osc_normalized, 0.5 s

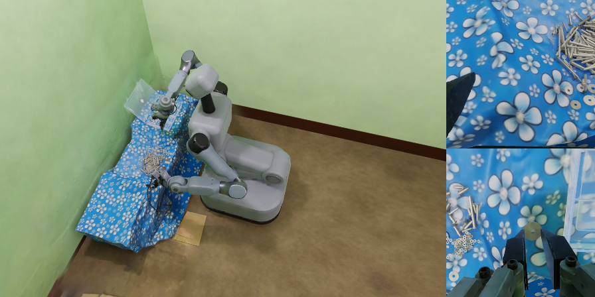R 397 -78 119, 23 2 -97, 12 -99 1, 16. L 303 335 119, 79 -21 -57, -28 -96 -3, 101. Camera -427 1140 1839, 17 -56 -81, -96 -29 0

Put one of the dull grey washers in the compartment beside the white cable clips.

[0.238, -0.253, 0.038, 0.020, -0.051, 0.044, 0.77, 0.000, 0.000, 0.000, 0.000, 0.000, 0.000, -1.00]
